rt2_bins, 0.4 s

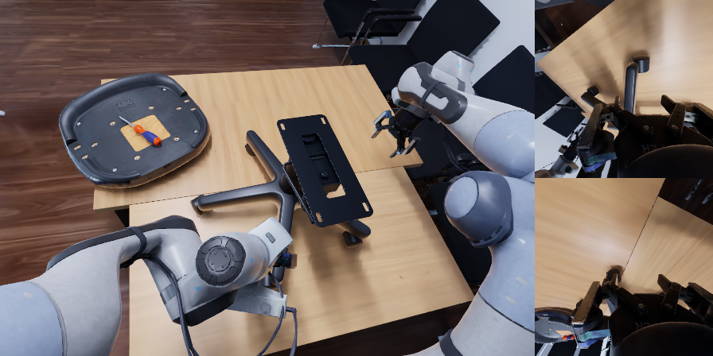R 702 -415 148, -14 20 -97, -77 -63 -2, 87. L 260 -71 173, 34 -28 -90, 4 96 -28, 88. Camera 13 -8 912, 54 -4 -84, 11 -99 12

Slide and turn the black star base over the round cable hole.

1 128 128 128 128 128 128 1 128 128 128 128 128 128 0
